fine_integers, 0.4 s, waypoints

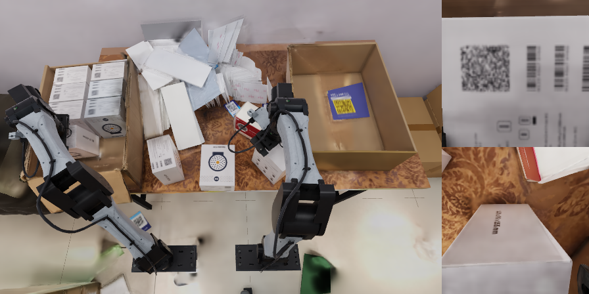R 357 -186 151, 12 3 -99, 61 -79 5, 92. L 372 513 168, 13 35 -93, 98 11 18, 79. Camera 15 -30 881, 41 1 -91, -1 -100 -1
35679,-18563,15069,29577,10181,1880,9163,37152,51342,16814,-19387,-22412,-5359,7906

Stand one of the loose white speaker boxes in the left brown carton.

35362,-18233,14378,29891,10266,1692,9136,37070,51096,16046,-19197,-22203,-4878,3816
